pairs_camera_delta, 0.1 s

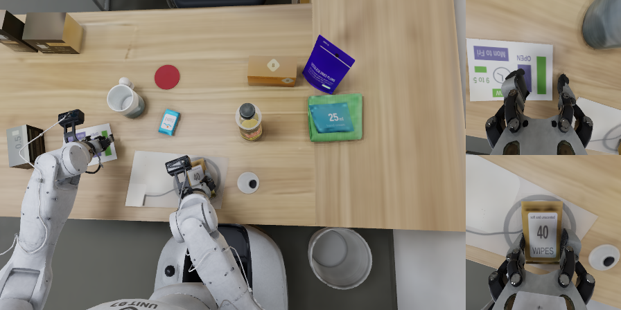R -111 82 924, -8 -34 94, 93 -35 -5, 70. L -443 -48 972, -2 -30 95, 96 -27 -7, 60. Camera 936, -10 -15 -98

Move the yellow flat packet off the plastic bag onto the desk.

R: position x=+0 y=-6 z=-14 rotation rx=-0.2 ry=+0.1 rz=+0.0 grip=-41 | L: position x=+0 y=+0 z=+0 grip=+1
